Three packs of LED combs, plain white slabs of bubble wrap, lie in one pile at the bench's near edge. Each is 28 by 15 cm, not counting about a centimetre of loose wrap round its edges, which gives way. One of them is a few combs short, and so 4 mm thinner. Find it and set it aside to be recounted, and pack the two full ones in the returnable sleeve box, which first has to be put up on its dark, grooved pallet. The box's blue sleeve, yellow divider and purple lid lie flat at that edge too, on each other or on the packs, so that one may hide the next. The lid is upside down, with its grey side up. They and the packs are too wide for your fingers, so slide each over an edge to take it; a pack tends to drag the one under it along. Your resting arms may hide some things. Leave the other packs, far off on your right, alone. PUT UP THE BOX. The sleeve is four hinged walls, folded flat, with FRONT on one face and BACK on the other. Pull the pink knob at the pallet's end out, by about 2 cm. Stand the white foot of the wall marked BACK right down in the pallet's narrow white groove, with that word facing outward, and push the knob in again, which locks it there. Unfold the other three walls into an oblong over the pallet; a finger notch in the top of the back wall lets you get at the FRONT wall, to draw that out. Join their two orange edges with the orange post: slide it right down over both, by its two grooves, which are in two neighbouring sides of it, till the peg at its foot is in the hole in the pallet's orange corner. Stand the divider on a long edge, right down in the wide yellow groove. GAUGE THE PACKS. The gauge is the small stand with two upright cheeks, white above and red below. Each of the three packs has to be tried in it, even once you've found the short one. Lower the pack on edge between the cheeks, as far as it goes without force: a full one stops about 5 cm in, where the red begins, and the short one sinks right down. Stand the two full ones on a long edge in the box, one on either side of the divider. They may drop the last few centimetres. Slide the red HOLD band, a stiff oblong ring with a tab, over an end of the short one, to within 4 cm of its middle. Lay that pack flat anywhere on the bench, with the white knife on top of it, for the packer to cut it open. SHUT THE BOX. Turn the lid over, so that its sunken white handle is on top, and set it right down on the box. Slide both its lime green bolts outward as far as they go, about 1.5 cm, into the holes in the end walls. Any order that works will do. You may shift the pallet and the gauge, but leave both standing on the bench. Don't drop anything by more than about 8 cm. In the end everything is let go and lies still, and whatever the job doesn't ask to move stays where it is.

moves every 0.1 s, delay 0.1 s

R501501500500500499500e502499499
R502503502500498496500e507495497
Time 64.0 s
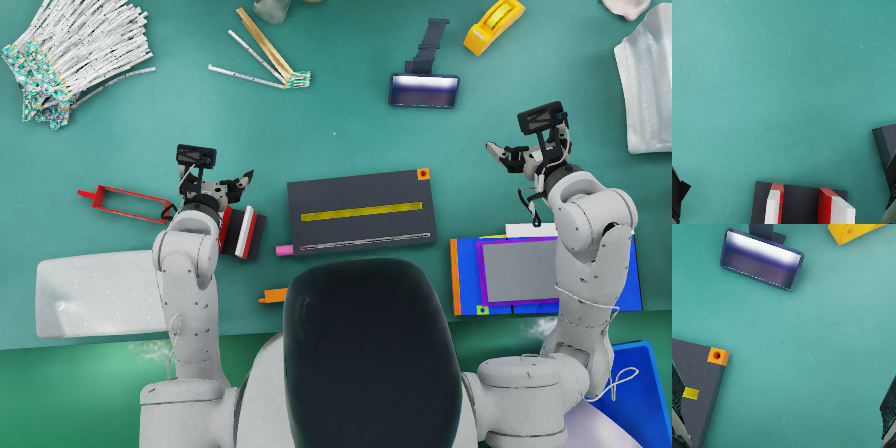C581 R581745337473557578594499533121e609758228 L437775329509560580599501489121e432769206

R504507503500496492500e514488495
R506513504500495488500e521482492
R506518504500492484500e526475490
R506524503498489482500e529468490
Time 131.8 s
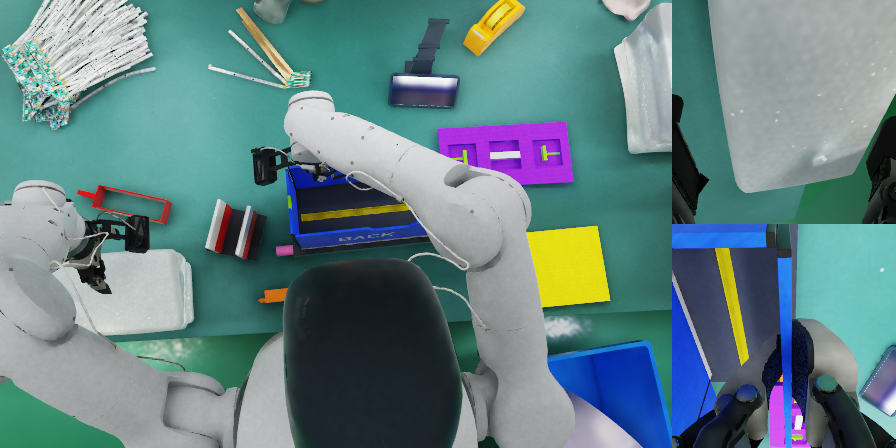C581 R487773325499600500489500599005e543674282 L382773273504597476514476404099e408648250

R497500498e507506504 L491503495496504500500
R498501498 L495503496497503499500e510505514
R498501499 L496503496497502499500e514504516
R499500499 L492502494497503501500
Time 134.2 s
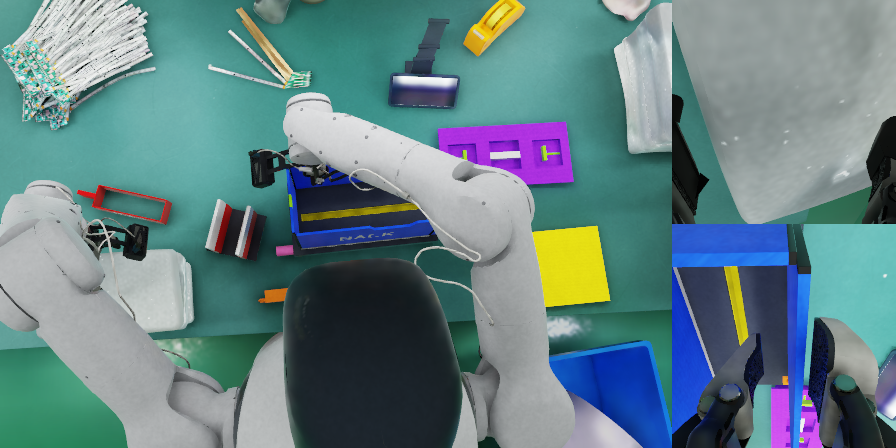C581 R486773324498600499488501599028e546676284 L376786271503595469509468406099e409660263

R508469501e514486497 L499503490
R508464502e515484496 L499499490
R519478496 L499499489
R531491491 L499499487
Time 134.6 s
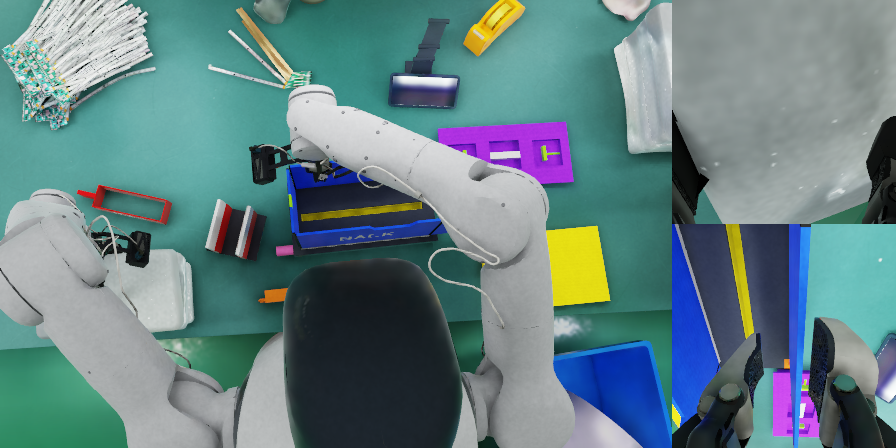C581 R489762323498600499488500599028e552671283 L376789267503595469509469405099e410661264

R539496490 L500499484
R526496496 L500500488
R526497495500501500493 L500500488
R531498491501501500493 L500500485
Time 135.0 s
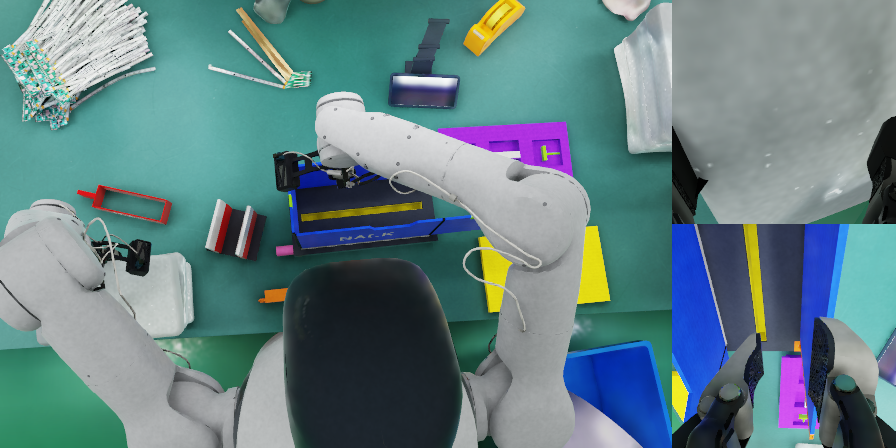C581 R500762319498600499488501599026e562666281 L377789263503595469509469405100e409659263

R539498490501501499495 L500499480
R528497493 L500499485
R528498494 L500499485
R532498491 L500500484
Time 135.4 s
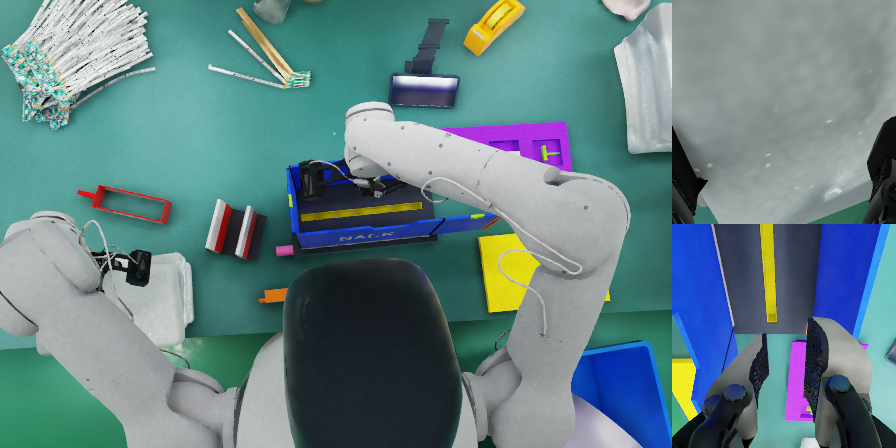C581 R511762315498600499488500599021e572662278 L377789258503595469509469405100e409658261

R538498489 L500500480
R527498493 L500500486
R527498493500501500492 L500485494500500500500
R532498491501501500492 L500471502
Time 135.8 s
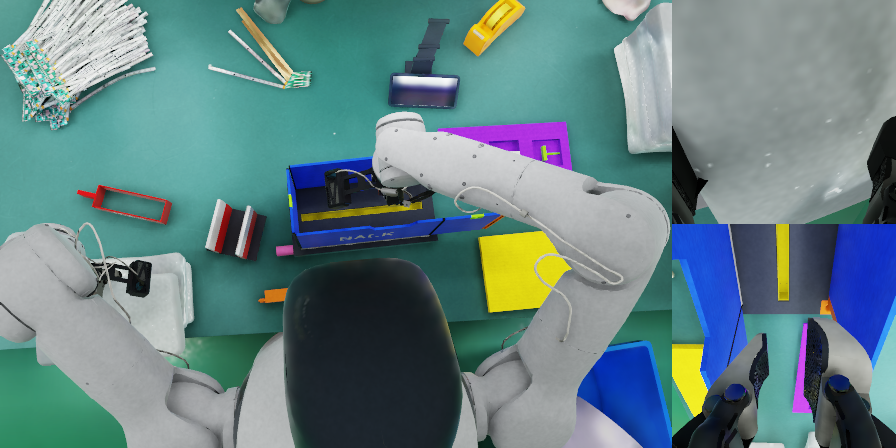C581 R523761311498600499488501599018e583660274 L378787253503595469509468405100e410655259

R538498489501501500495 L500464507502500500500
R526498493e519495486 L499474507
R526499493e518496485 L499475498505500500500
R533499491 L501470490507500500500
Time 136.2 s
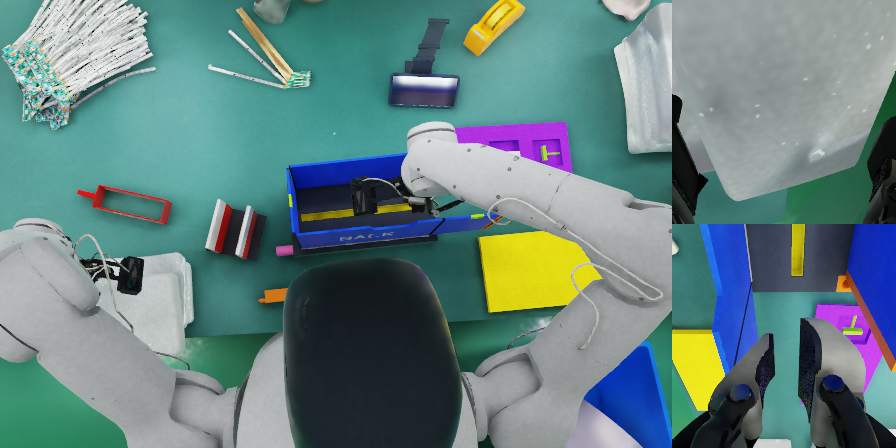C581 R535761307498600500488500599014e593659268 L378775254503596472508472404100e414647253

R537499488 L502465488508499500500
R526498492 L501475492506500499500
R526498492500501500495 L499477490508500499500
R532498490500500499495 L499473484510500500500
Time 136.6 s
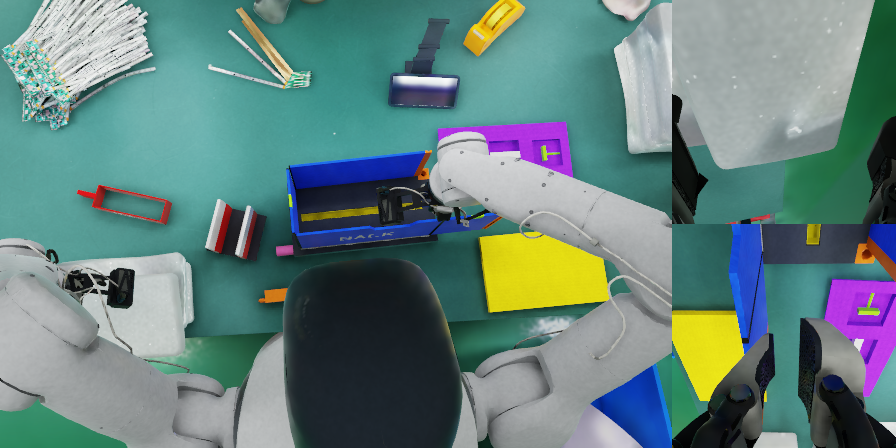C581 R546761303498600499488501599011e602660261 L379765249504598482507482402100e419637242

R537499488 L500469481512499500500
R526499492 L500478487509499500500
R525499492 L499483487509499499500
R532499490 L499482484511499499500
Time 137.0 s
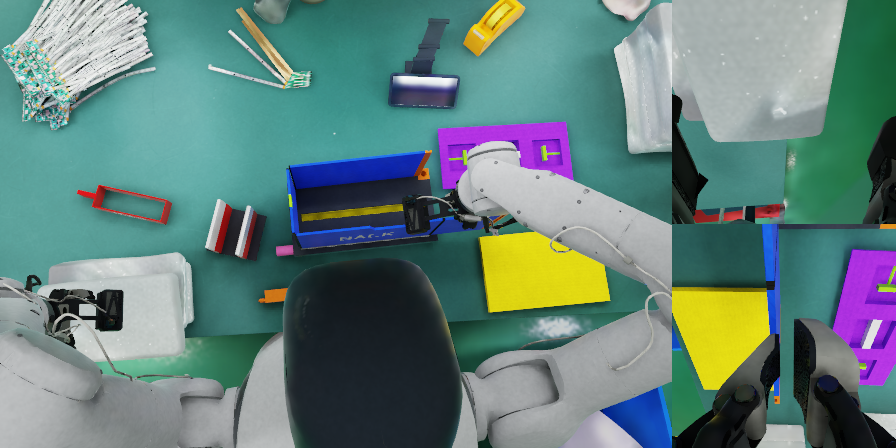C581 R558761299499600499488501599007e612663253 L379755243505600496507495400100e424631228

R536499488 L499480481512498500500
R524499493 L499486488509499500500
R522505494501501501493 L499488486511499500495
R529512491501501500493 L500486481515500499495
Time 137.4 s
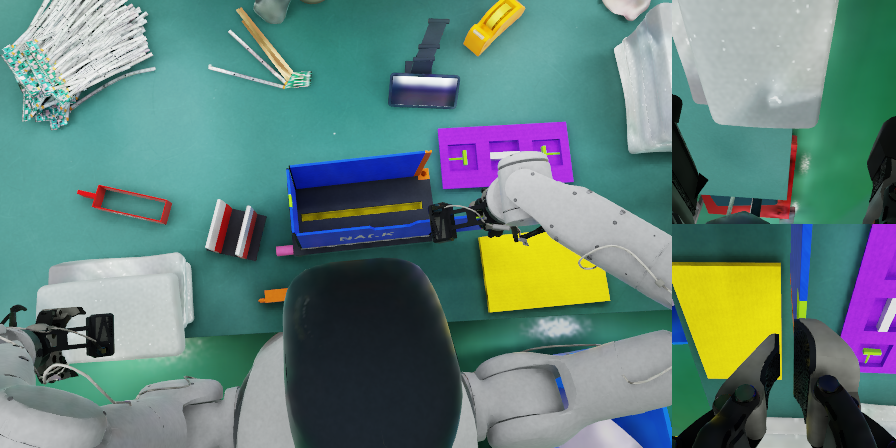C581 R569761296499600499488501599001e621668245 L379749237504599511508511401099e429628216

R524513491 L500488482512498499500
R510517500e506510498 L500491482514498500500
R503524508e498504512 L500492479518499500500
R503518518 L501496477520498499500
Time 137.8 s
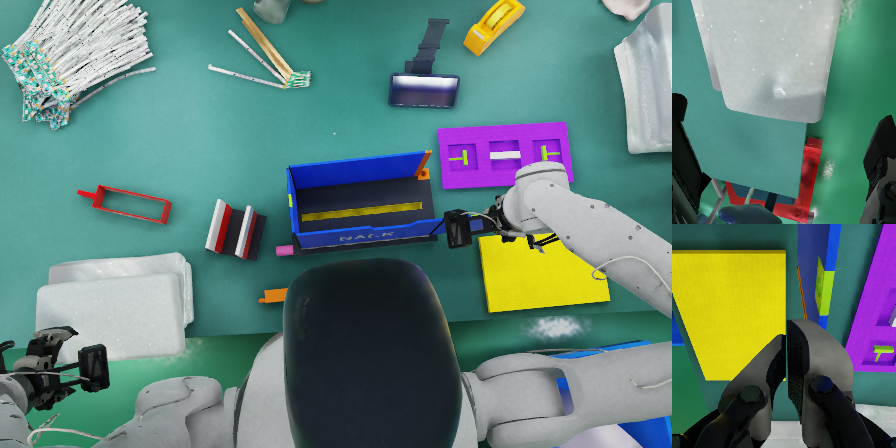C581 R575769295498600500489500599000e624673243 L379745230504594532508532406096e432629201

R502507526 L501500478520498500500
R499501535 L501507480520497500500
R496501537 L500511481520497500500
R490501535 L500517483520497500495
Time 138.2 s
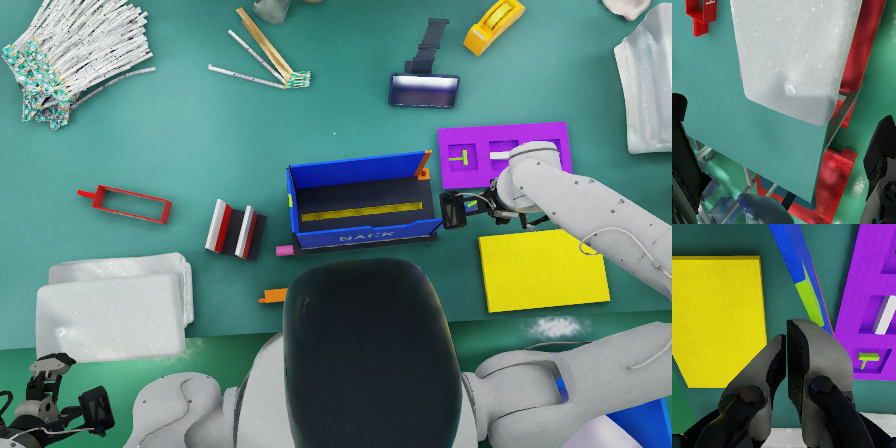C581 R573770307497600499489501599000e618671253 L381746222503581558508558419096e430635183

R485502533 L500522485520497500495
R480501530e469489531 L501529489520497500500
R477501528e468490529 L501533491520497500500
R478501522 L501536496518497500500
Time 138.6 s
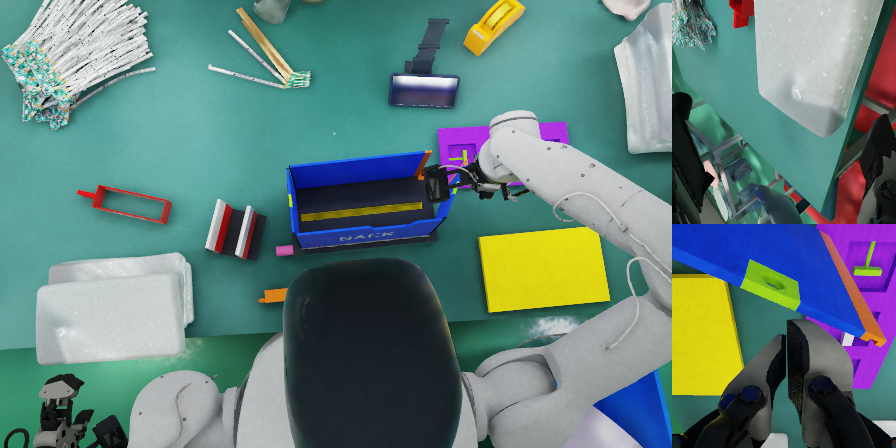C581 R564771318497600499489501599000e608668264 L381756218499562579508579439092e424649165

R479501516 L500538500517498501500
R485500511 L500529502513499500500e497553464
R490500508 L499529505511498501500e505556466
R492500506 L496531508513498503500
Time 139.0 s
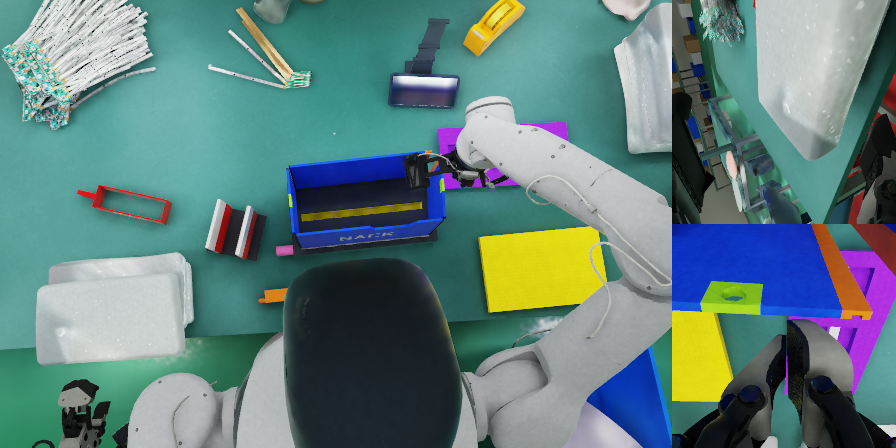C581 R557771322498600499489501599000e600667270 L382769218496546589507589455092e420670151

R492500505 L497535510514498502500
R496500504 L498523506508499501500e511548484
R498487502 L498523508507499501500e518549486
R500475501 L494527511509497503500
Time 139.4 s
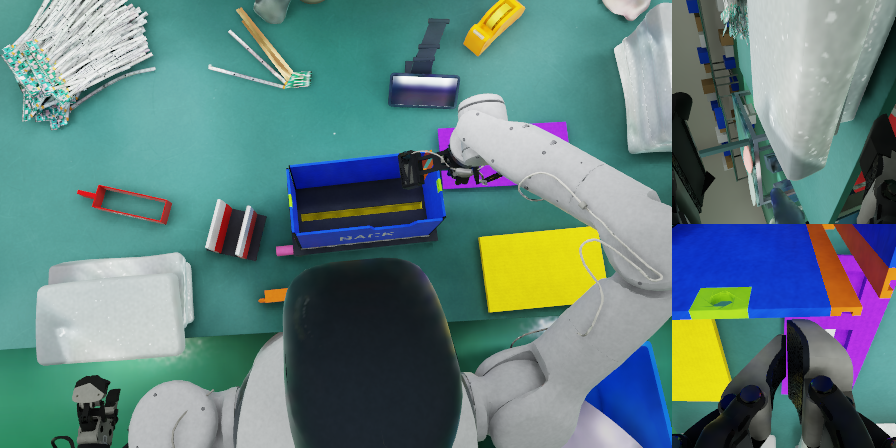C581 R555770322498600498489502599000e598666270 L381780221494533594505594467092e422691144

R503468503502499500500 L497534514511497503500
R505477503 L498525510507498502500e515550499
R490488496502497502514 L499513505e519531498
R476496488502494503508 L496501501
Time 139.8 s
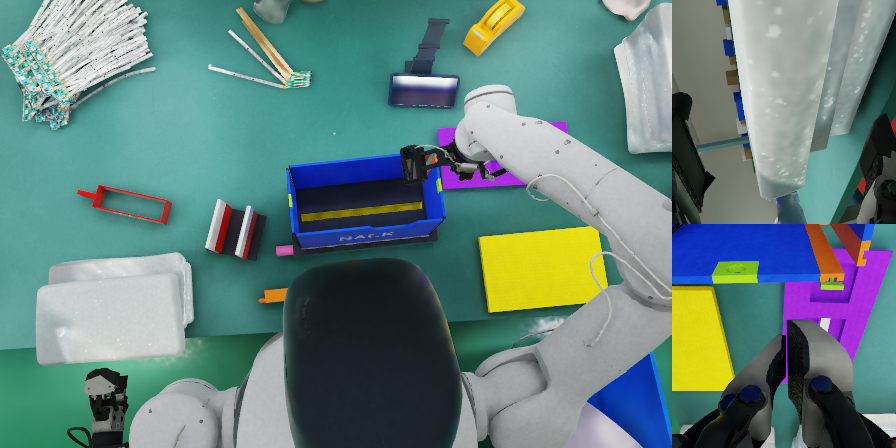C581 R554761322497600500487500599002e598662267 L381789224491524597503597477092e427707143

R474497488503493503506e496493497 L497500500
R474497490504493502500e493492498 Le512511499
R471498491505494502500 Le515513499
R467498489505493502505 L497499500
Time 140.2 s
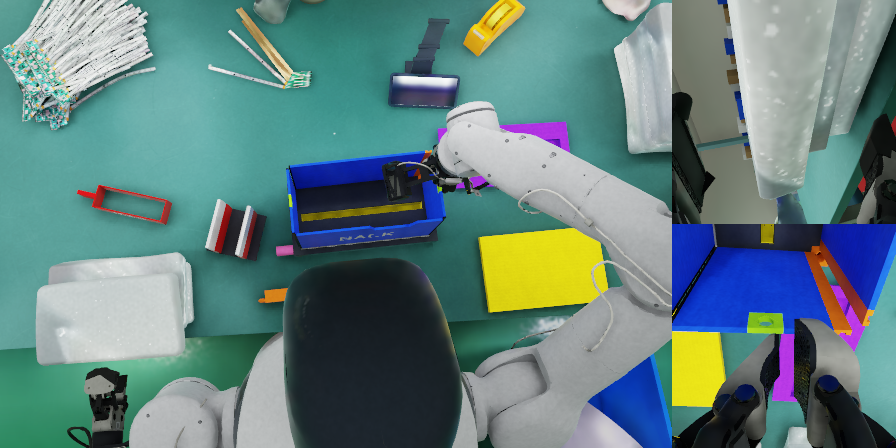C581 R541761316491600503478495597008e597660266 L380789225491523597502597477092e430710142

R480498493503495501505
R480498494503495501508
R473497493505495502506 Le514512500
R466497489505494502500 Le516513500
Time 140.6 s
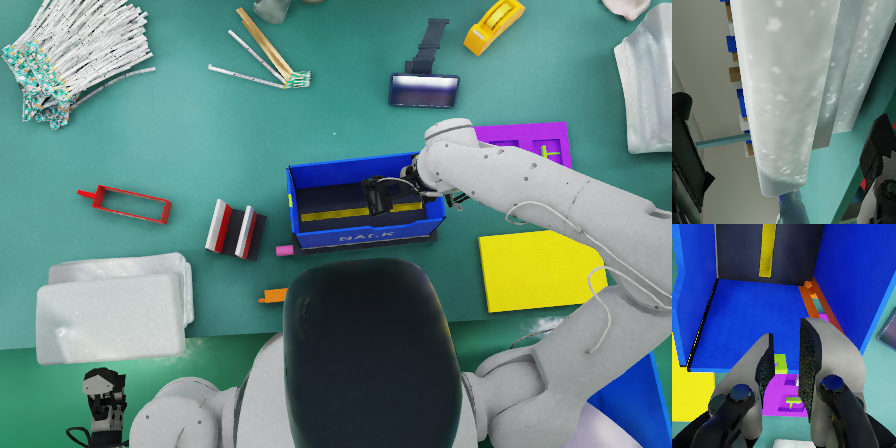C581 R531760312488599507472489595016e594659267 L380789224491524597503597476092e432712142

R479498493503496501500 L498499501
R479499492503496501506
R473499490504495502506
R466498486504493503500
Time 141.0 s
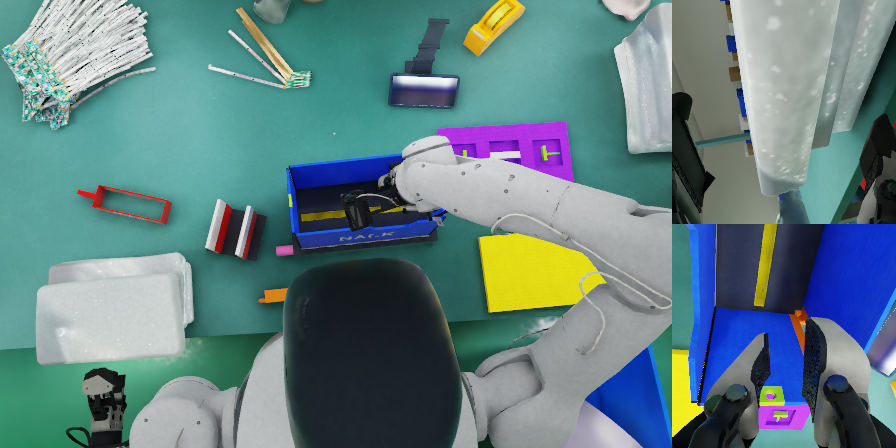C581 R520759308484598511466484593022e590657268 L380789225491523597502597477092e435714143

R480499492503496502500 Le511509501
R480499491503497502506 Le511509501
R474499488504496502506
R467499483504494503500
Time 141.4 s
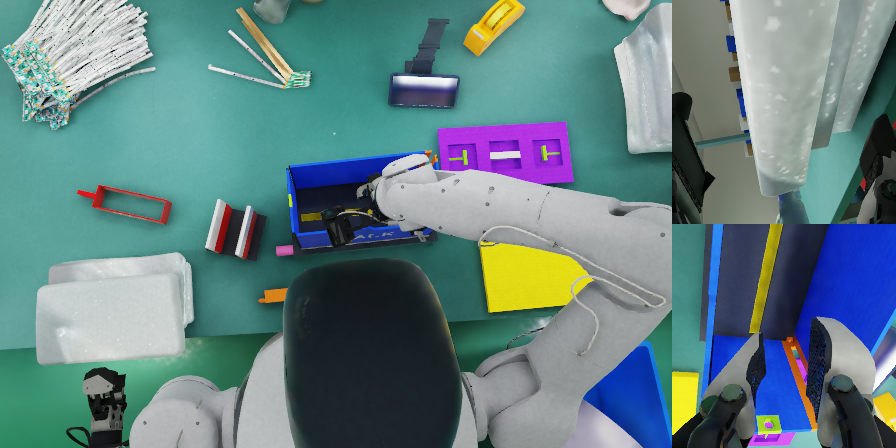C581 R510759303479597514462479590028e586656269 L380789225490523597502597477092e437716143

R480500490502497502500
R481500488502497502506e487495501
R475500485503497503506e483495502
R470501480503496502500 Le507506501
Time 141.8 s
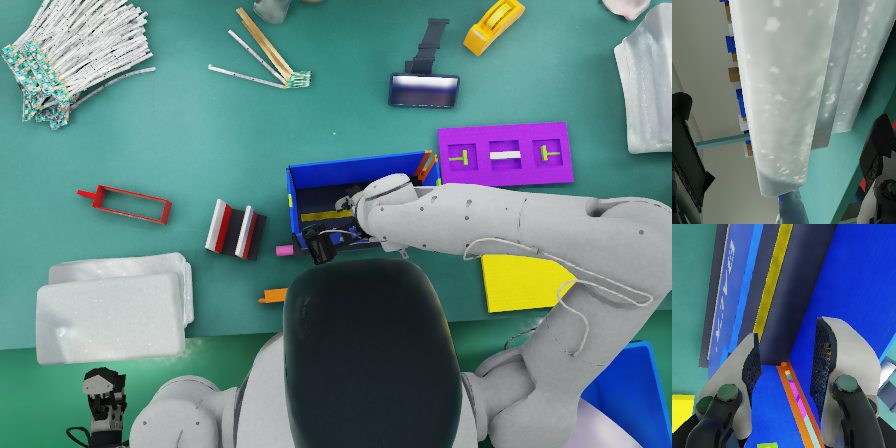C581 R502759297475596515459475588032e581655270 L380789224491523597502597477092e437716143

R482501488501497501500 Le507507501
R483503486500498502508
R477503483501499503508
R472505476501497503505
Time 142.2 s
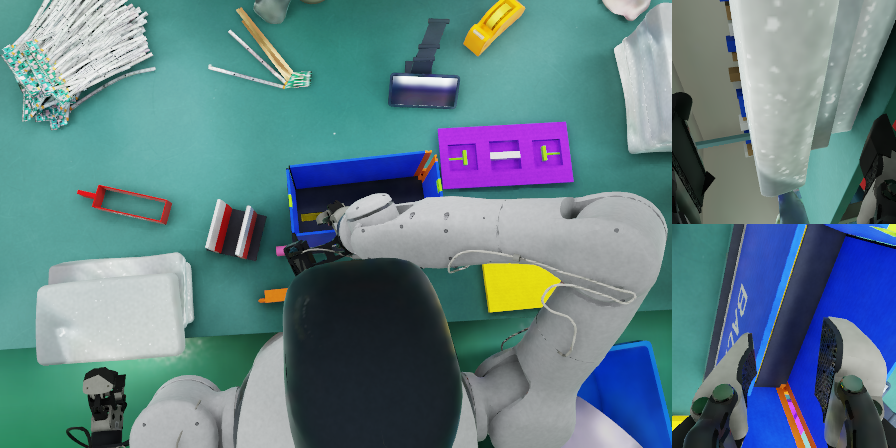C581 R492760289470594516458472586041e575655271 L380789225491523597502597477092e439718143

R483503485
R485506484499500501509
R480509481498502502509
R476513475497500502505
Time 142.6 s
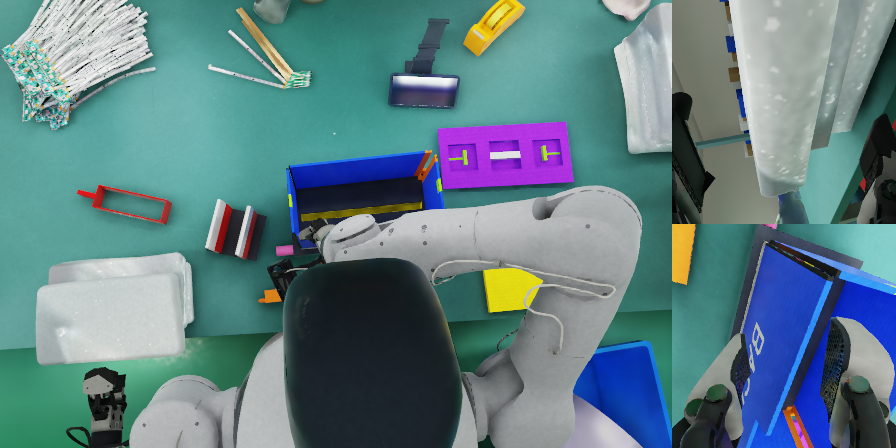C581 R484763281467593514459472587049e568656273 L380789224491523597502597477092e439718143

R486508485
R488513487497502500505
R485520485495506499505 Le505505501
R483525479493506498500 Le505505501
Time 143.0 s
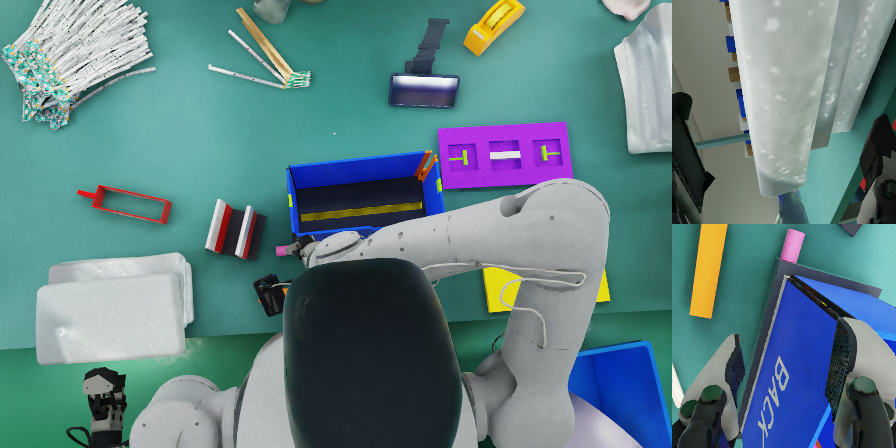C581 R478769274467594510463477590054e560660276 L380789224491524597502597476092e439718143

R489515487496503499500
R494519492497504498500
R494527493495508496500
R494535489493509494500
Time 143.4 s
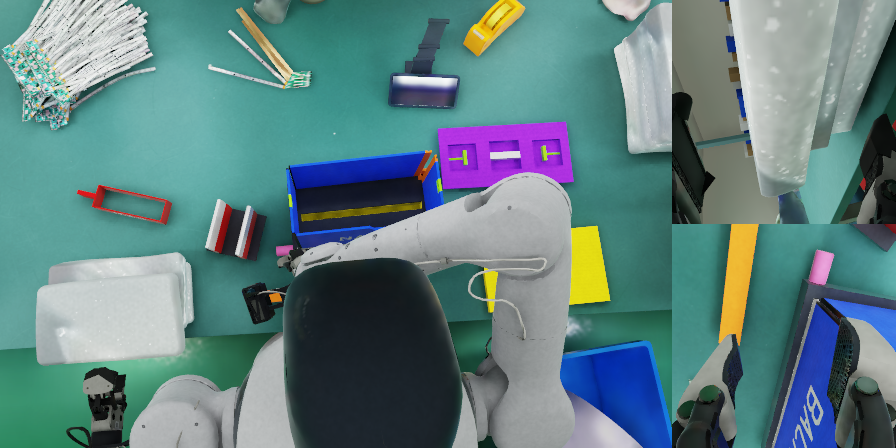C581 R474777269471596506469485594054e551666280 L380789225491523597502597477092e440719143

R495536490494508494500
R497537492495508493500
R498534493496508493500
R498523496497505495500
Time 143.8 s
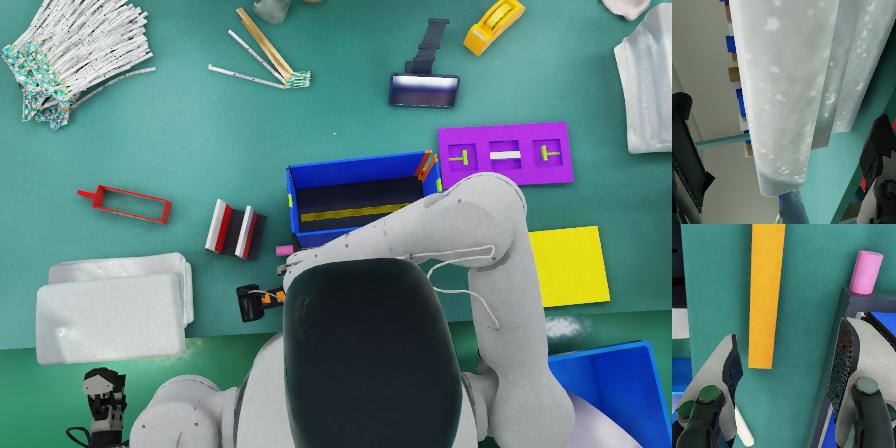C581 R473791265480598501480495598054e542676283 L380789224491523597502597477092e440719143

R499519496498503496500e494525507
R499518498499504496500e496526507
R497517495498504497500
R497513497499503498500
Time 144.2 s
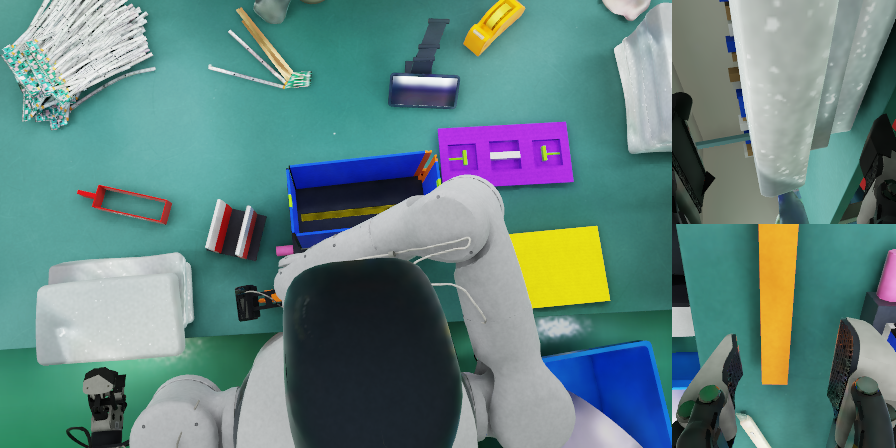C581 R472799263485599499485498599054e538685284 L380789224491523597502597477092e440719143

R500511499500502498500
R501509500500502498500
R501508500e500513503
R500507501500501498500e501513503
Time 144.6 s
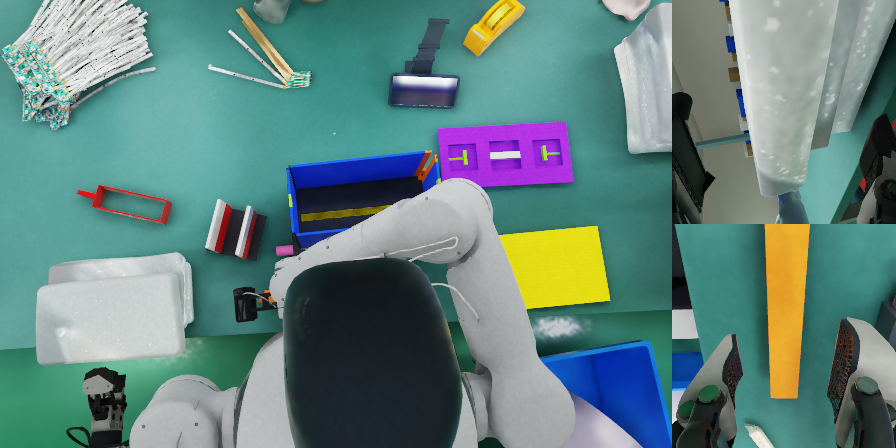C581 R472803262487599499486499599054e536689284 L380789224491523597502597477092e440719143

R499505500499502498500
R499505501
R499505500500501499500
R500504502
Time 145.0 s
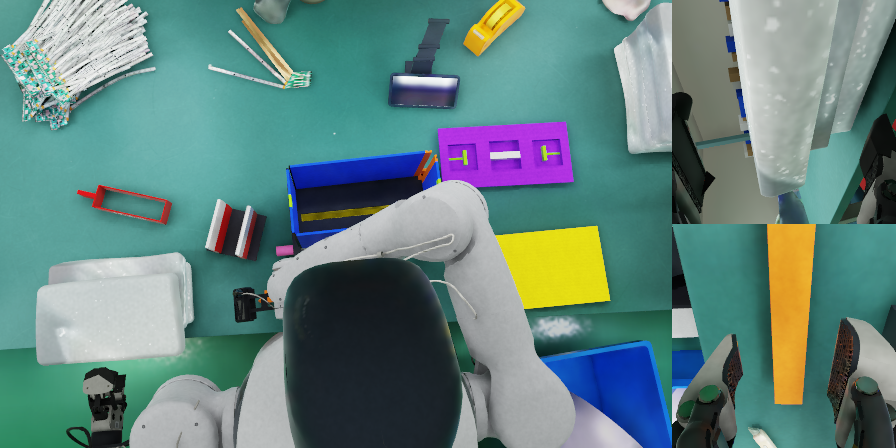C581 R472805261489599498488500599054e535692285 L380789224491523597502597477092e440719143

R501501503
R502500503
R501500503
R501500503
R501500503
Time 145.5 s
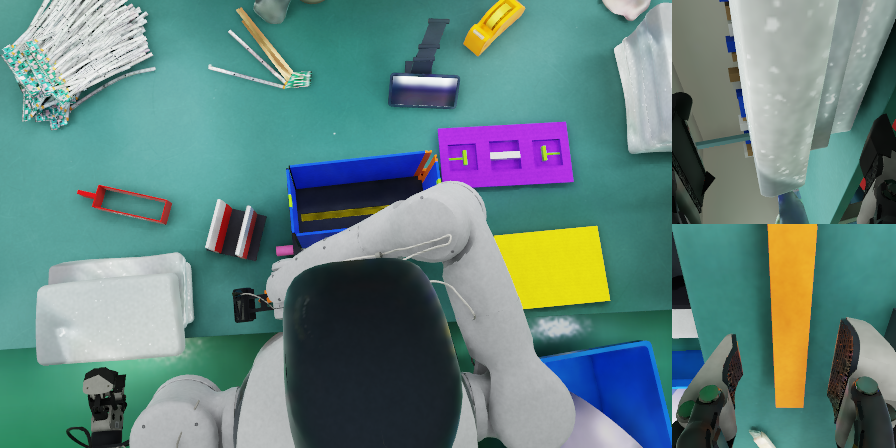C581 R471805261489599498488500599054e535692285 L380789224491523597502597477092e440719144

R501500502
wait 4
R499514501 L501501509506500500492
R499526501 L501502516510500500492
R500525498 L501503516509500500495
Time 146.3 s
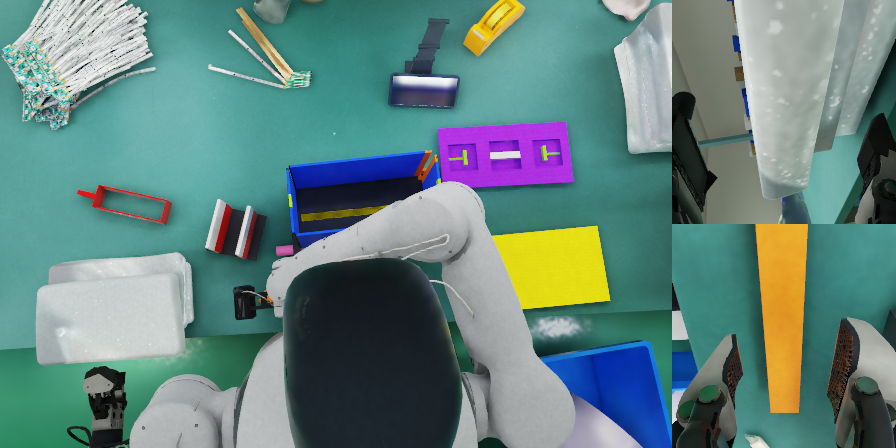C581 R471808262489599499489500599054e534694285 L380789226490519598502598481087e440722144

R499519497499500500500 L501502516509500500493
R499515498 L501502516510500500493
R499513498 L501503516509500500495e504526513
R499508498 L500502510505500500500e507520510
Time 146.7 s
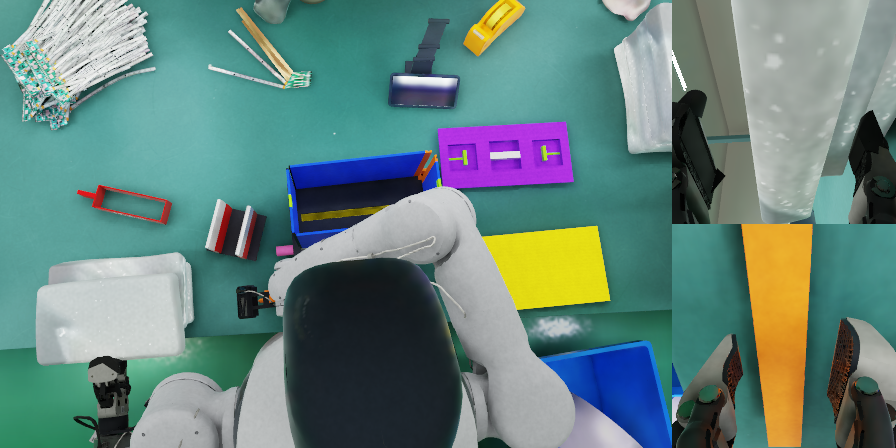C581 R472816262490599499490500599054e532700284 L380790233491504600501600496078e439731148

R499503498500500500460 L498500508
R499501499500500500460 L498500507
R499501499500500500469 L499500508501500500500
R499501499500500500481 L500499508e505510506
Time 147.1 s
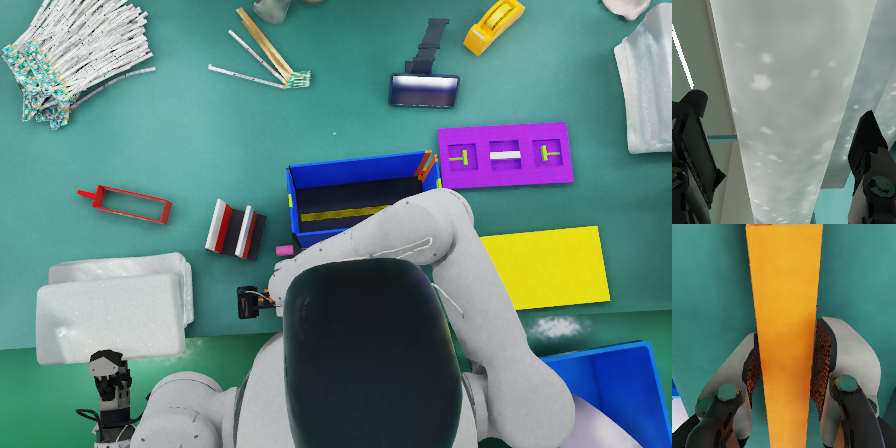C581 R471817262490599499490500599030e532701284 L380790236490502599501600498078e441735151

R499501499500500500481 L500499508502500500500e506511506
R499502499500500500481 L499498507
R499502498 L499499504
R499502498 L499500502500500500460
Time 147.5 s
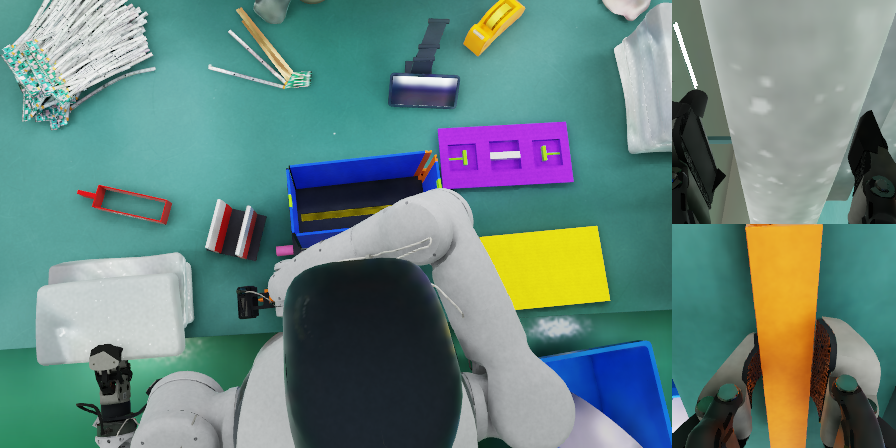C581 R471817262490599499490500599030e532701284 L380790238491501600501600499078e442738152

R499502499 L499500503500500500460
R499502499 L500499502500500501460e504505503
R499502499 L500498502501500501477e504504503
R499502499 L500498502501500500478
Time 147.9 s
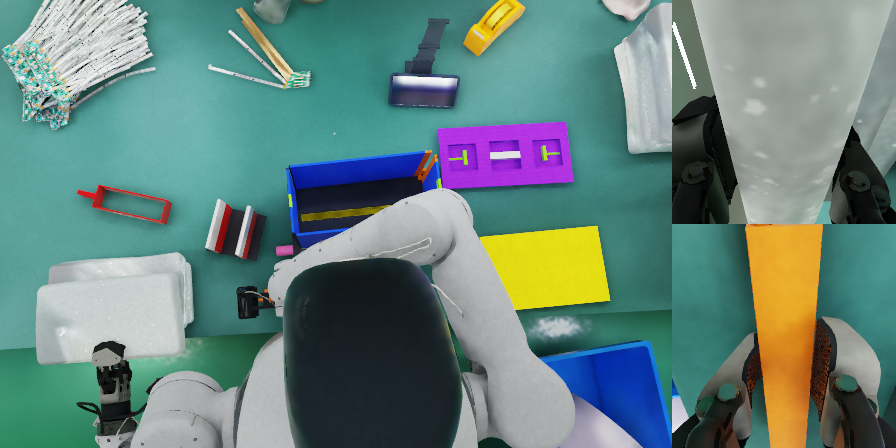C581 R471817262490599499490500599030e532701284 L380791239490501600501600499048e443739153

R499502499 L499498501501500500478
R499502499 L499498501
R499502499 L499498501
R499502499 L499498501
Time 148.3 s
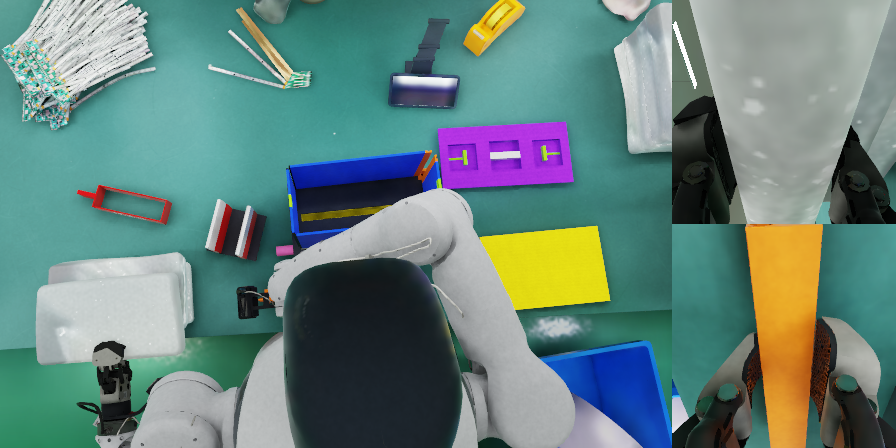C581 R471817262490599499490500599030e532699284 L380790239490501600501600500048e443738152

R499502499
R499502499
R499502498
R499502499
R499502499
R499502499
R499502499
R499502499
R499502498
R499502499
R500479499 L500486500
R500457499498501501490 L500472500
R502453502494505502490 L498462497497500498490
R506463505491509503490 L496461495495500495490
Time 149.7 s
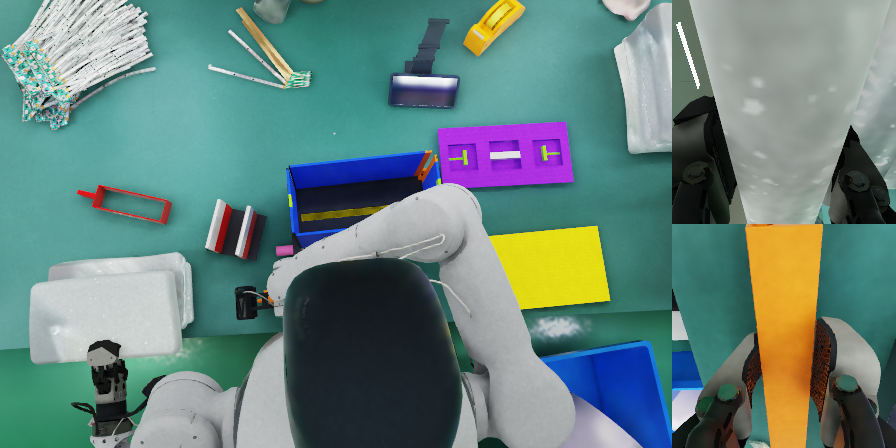C581 R472805261490599495493504600030e537694286 L379782239491502600503600499048e444733150

R508469505489513504490 L493457496493499491490
R507471505488514505490 L491457497491498487490
R506471504487514505490 L490459502490498486490
R505471504487514504490e530488501 L489464506490498486490
